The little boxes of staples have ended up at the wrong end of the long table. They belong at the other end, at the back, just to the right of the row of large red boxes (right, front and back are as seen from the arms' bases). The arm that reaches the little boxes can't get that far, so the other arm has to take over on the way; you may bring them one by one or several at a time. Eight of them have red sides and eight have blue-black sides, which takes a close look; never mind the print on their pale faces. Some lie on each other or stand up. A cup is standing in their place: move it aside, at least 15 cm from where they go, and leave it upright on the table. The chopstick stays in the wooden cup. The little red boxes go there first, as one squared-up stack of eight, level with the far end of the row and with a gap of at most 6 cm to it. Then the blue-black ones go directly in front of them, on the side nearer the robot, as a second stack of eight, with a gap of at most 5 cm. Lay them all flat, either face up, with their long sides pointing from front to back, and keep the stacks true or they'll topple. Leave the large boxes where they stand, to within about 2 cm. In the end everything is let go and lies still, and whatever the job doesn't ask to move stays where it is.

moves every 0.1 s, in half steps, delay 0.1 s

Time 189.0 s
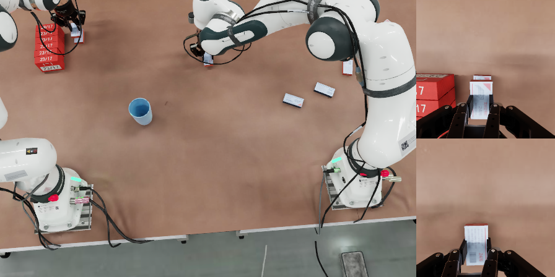C570 R496791444500600501599500514035e581665384 L358784474496600500599504514030e358655372

R486500500 L502520504500504490490
R490498500 L504520502502502490490
R490498498 L502520502502502490490
R490498496 L502520500502502492490
R490496496 L500518500502502492490
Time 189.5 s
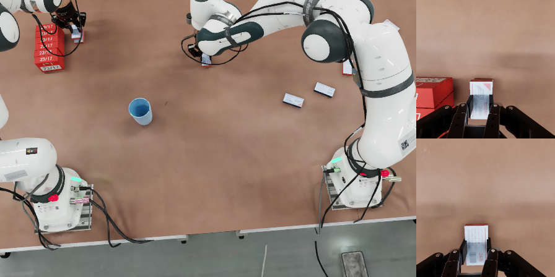C570 R493793445500600501599500513035e579668385 L357788475496600499599504514030e357658374

R492494496 L502510500502502492490
R492492496 L502506500500502492490
R492490496 L502500500500504492490
R494490496 L502498500500504492490
R494492496 L502498498500504492490
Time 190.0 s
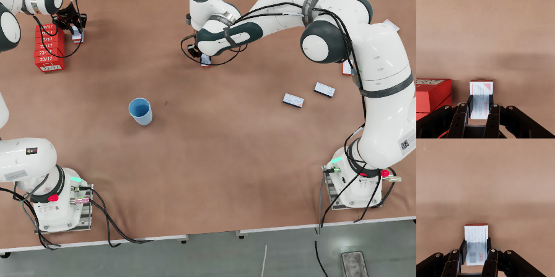C570 R493794445501600501599499513035e579669385 L356790475496600500599504514030e357659375

R494494494 L502500496500502492490
R496498494 L502500496500502492490
R496500494
R496502494
R498500496
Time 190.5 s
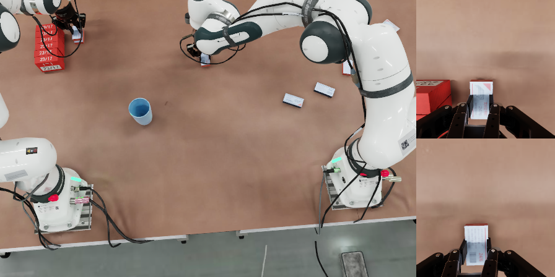C570 R493793445501600501599499513035e578669385 L356790475500600500599500513030e357659375

R498500496 L504500498
R498498496 L506500498
L504500498
L504500498
L504500498
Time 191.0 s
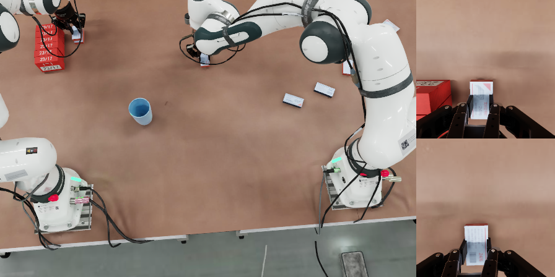C570 R492793444501600500599499513035e578669385 L356790475500600500599500512030e357659375

hold
hold
hold
hold
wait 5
R502504500 L500500498
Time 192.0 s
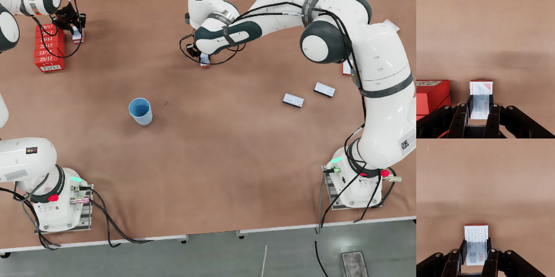C570 R492793444501600500599500513035e579669385 L357790475500600500599500512030e356659375

R502510500 L500502496
R502510500 L500502496
R500510500
R500508500500500502523 L500500498500500500521
R500506500502500502523 L498498500500500502521
R502478500502500502523 L498458500500500502521
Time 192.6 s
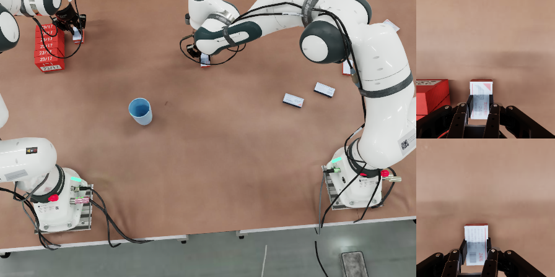C570 R492793444501600499599499513039e579669385 L357791475501600500599499512032e357658375

R504452500502500502515 L498416500500500502515
R536420499502504502500 L508392496
R572396495 L518384488
R600400488500506498500 L538408479496498500508
R616412480500506496500 L553436473496498500508
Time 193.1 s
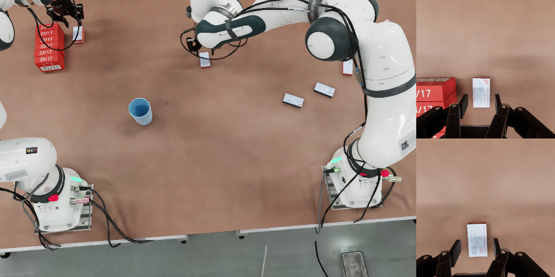C570 R494784446499600500599501511058e582664384 L358777476500600501599500512050e358653371

R617428474500506496500 L565460469496498500508
R615448470500506496500 L577480468
R613460470 L587488466
R605468472502504500500 L585490468496496502500
R606476476502506500500 L585490470496496504500
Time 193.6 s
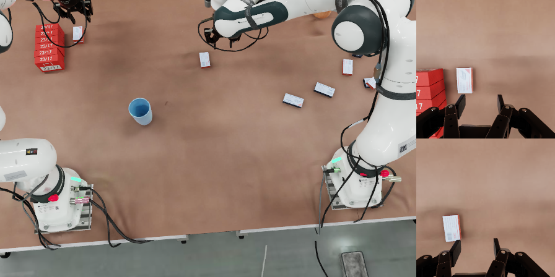C570 R512773445500600499600500508058e593650379 L371770473502600501599498511059e361648366

R610480476504506500500 L585490472498496504500
R606482478504506502500 L579490472498496504500
R608486480504506502500 L579492472
R610488480504506502500 L579494474
R606488480504506500500 L576494476
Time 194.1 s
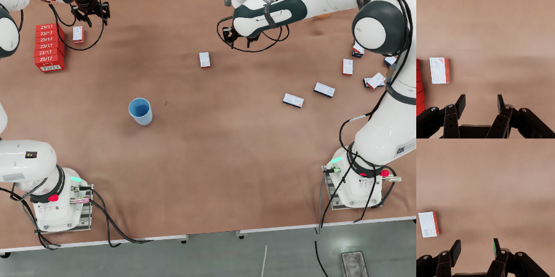C570 R529771444500600498600500505058e601641373 L389769468502600500599498511059e367646365

R608490482504506500500 L578494476
R608490482504506500500 L580494476500496504500
R604490484504506502500 L576494478500496506500
R608490484506506502500 L578494478500496506500
R612490484506506500500 L580496478502496506500
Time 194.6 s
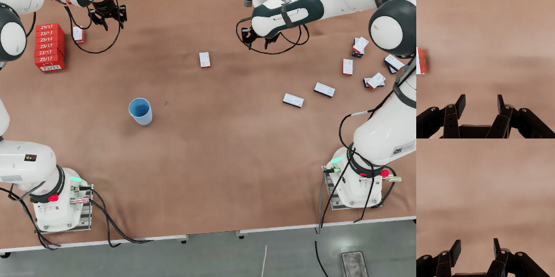C570 R546770442500600497600500502058e607636368 L405769464503600499599497511059e372646364

R608490484506506500500 L574496480502498506500
R608488484506506500500 L576498482502498506500
R608490484506508502500 L576498482502498506500
R604490484506508502500 L574500486502498508500
R608494484506508500500 L576504488502498508500
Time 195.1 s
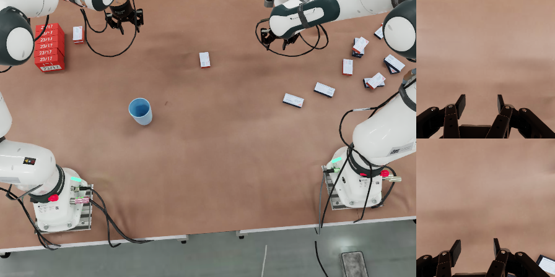C570 R564771441500600497600500499058e613632363 L422769459503600499599497511059e377646363

R608496484506506500500 L580508492502498508500
R602496484506506500500 L576510496502498508500
R604500484506506500500 L580516502502498508500
R604502484506508500500 L582522504502498508500
R600504484506508502500 L578524508502498508500
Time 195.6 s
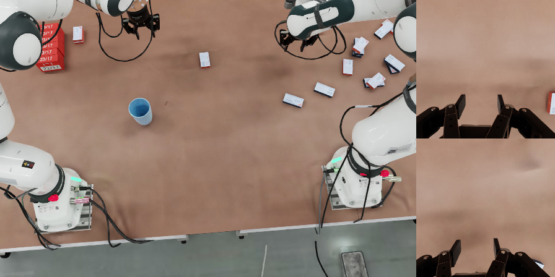C570 R581772440501600497600499496058e617630359 L438769453504600499599496512059e382647362

R600508484506506502500 L580528508502498510500
R602510484506506500500 L582530508502498510500
R598510484506506500500 L578530508502498510500
R598512484506508500500 L580534506502498510500
R598516484506508500500 L582536506502498510500
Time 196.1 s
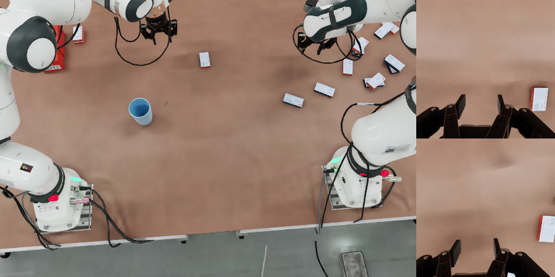C570 R598776440500600498600500493058e621629358 L454773450504600498599496512059e389651364

R594516482506506500500 L576536506502498510500
R594518482504506500500 L578538506504498510500
R594522484504506500500 L580538506504498510500
R590524486504506500500 L576538508504498510500
R592528488504506500500 L580538508504498510500
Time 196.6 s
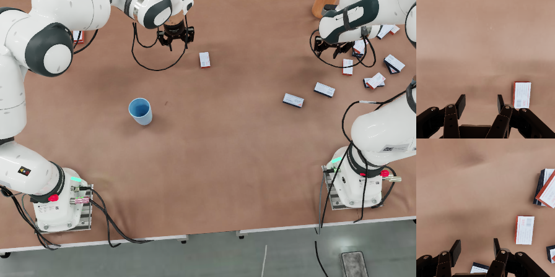C570 R613779438500600498600499490058e624629359 L468778446504600498599496512059e396657366

R590532488504508502500 L580540508504498510500
R586534490504508502500 L576538510504498510500
R562526491504506500500 L552532515504498510500
R554526491 L542530517504498510500
R546522491 L534528519504498510500
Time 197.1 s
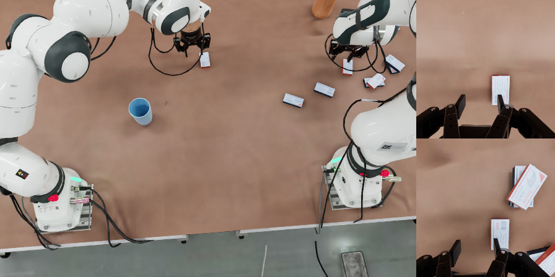C570 R629784437500600498599500487058e628630362 L484783443504600497599496512059e404665368

R544522491 L530526519506498510500
R544520491504504500500 L528524517506498510500
R540518493 L526522517506498510500
R534514493 L520520518506498510500
R530512493 L516518518506498512500
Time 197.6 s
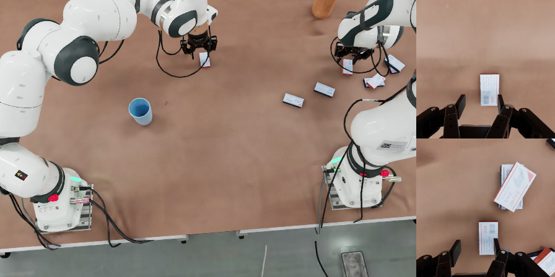C570 R636787437499600499599500486058e629631365 L490786442505600497599496512059e407670369

R524514494 L510522518506498512500
R520518496 L506524520506498512500
R518520496 L504526520506498510500
R516516496 L500522520506498510500
R516512496 L498518520506498510500
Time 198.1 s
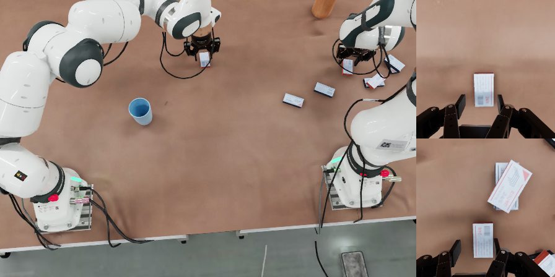C570 R638790436499600499599501485058e630632366 L492788441504600497599496511059e409673369

R514506498 L498514522508498510500
R514504498 L498510520508498510500
R512502498 L498510520508498510500
R512502498 L498510520508498510500
R510502496 L498508518506498508500
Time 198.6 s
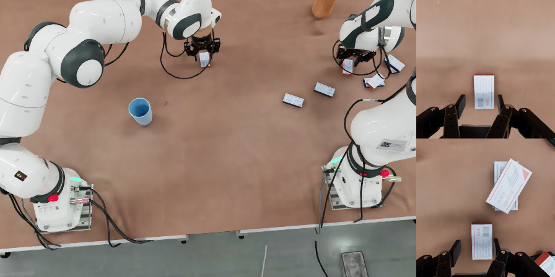C570 R639790436499600499599501485058e631633367 L492789442503600498599497512059e409674369

R506502494 L500506514504498506500
R502502494 L500502510
R498500496 L498500506
L498498502
L496498500
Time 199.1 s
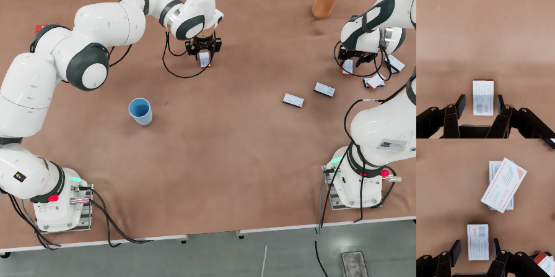C570 R640791436500600500599500485058e631633367 L492791444500600500599500513059e411677369

L498498498
L498498496
L498498496
L498498496
L498498496
L498498496
L498498496
L498498496
